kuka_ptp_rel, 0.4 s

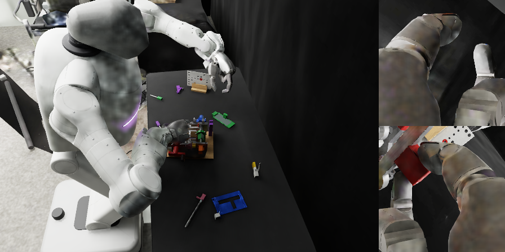R joints 76 -52 -26 122 -95 -36 -38, 310 19 156, 7 70 -71, -100 9 -1, 16, tips -43 -82 195, -42 -106 196, -24 -78 97, -5 -82 91, 16 -87 80. L joints 83 -45 7 81 -74 17 19, 493 65 305, -27 -63 -73, 92 -38 -1, 22, tips -44 79 195, -43 108 194, -25 77 99, -5 79 94, 14 83 85. Camera 259 -829 1058, 8 68 -73, 99 -12 0

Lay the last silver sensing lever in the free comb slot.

R: PTP_REL {A1 -2.60, A2 0.21, A3 1.64, A4 -0.56, A5 -0.53, A6 -0.29, A7 -1.11}
R: GRIP(0.0)
L: GRIP(23.9)
